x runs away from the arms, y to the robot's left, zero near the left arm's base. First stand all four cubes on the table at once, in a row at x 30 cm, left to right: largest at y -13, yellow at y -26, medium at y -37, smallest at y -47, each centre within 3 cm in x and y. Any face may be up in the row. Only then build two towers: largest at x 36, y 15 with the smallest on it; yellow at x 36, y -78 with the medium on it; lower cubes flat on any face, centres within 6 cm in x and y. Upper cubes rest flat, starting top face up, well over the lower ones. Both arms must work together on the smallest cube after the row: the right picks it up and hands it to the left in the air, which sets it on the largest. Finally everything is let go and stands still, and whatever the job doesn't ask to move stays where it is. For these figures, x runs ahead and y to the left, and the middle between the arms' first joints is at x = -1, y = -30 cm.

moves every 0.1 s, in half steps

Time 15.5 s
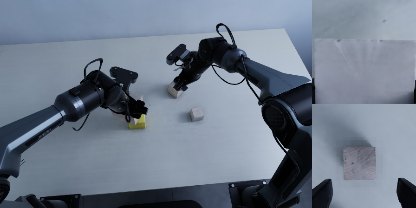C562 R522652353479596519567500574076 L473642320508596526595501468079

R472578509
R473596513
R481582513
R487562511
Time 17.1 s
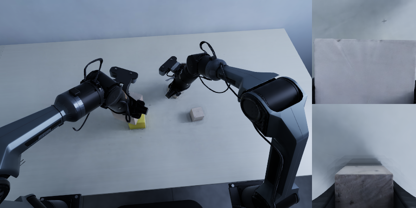C562 R517668355479596520567500574048 L473642320508596526595501468079

R502502498
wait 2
R498482492500504500490 L482498499500490500490
R499462484498510500490 L464496498500482500490
R496454462498528500490 L432496497500466500490
R489450443502544500490 L408500495500456500490
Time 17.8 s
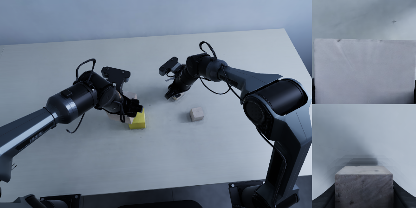C562 R517666350481596518574502567048 L467641320506596528598500480079

R484458429504556498490 L394532495498448500490
R480466425506564500490 L392562494498446502490
R480476425508568500490 L426588498500462500490
R480480427510570503490 L460598500502478500490
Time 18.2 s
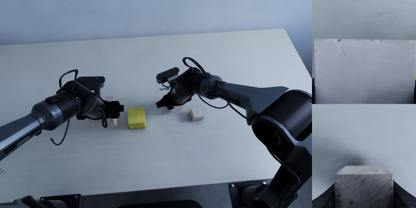C562 R514663335492597523593499538048 L452650319497596528600501506079

R483492435510564503490 L486584503502492500490
R485500443510558503490 L496566504
R488512469508536502490 L500542502
R491520489508520502490 L500528500
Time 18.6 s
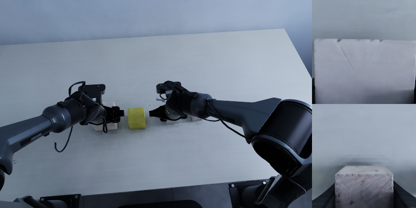C562 R512666325500596526600497509048 L451659319497596529600501509079

R494514506508506502490 L498520498
R496510508506502502490 L498518498
R497502510 L498516496496500502522
R498502508 L498516496496500502522
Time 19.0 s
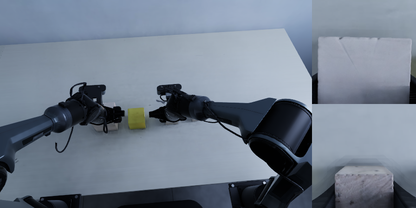C562 R512668325500596528600498507048 L451660320497595530600500509092

R498502506504498500524 L496514496496500502514
R498502506504498500524 L496514494
R500500506504498500515 L496514494
R498496508 L496514492
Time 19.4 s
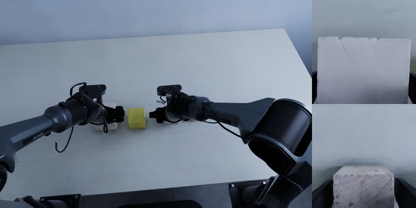C562 R512669325499596528600498507070 L451660320497595530600500508100

R498496508 L496514494
R498494508 L496510494
R498496506 L498506496
R498496504 L498504496
